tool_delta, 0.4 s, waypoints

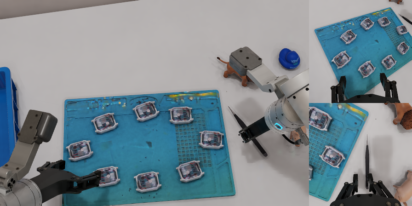R 193 864 397, -15 96 23, 84 1 54, 19. L -139 825 301, 43 72 55, 90 -26 -35, 72. Camera 911, 0 88 47, 100 0 0

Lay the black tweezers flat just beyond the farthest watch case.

R497510500499498502501 L500499500500500500501
